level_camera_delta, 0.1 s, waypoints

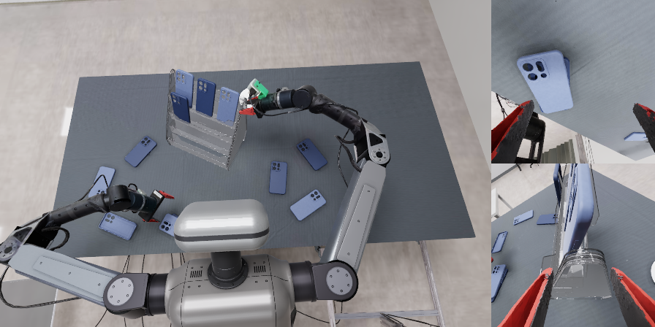R -9 852 506, -82 55 18, 39 31 87, 51. L -320 1016 159, 33 95 2, 53 -20 82, 97. Camera 1141, -1 95 32, 100 1 0

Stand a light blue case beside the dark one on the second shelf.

R500500501500500500487 L496515472486492502501
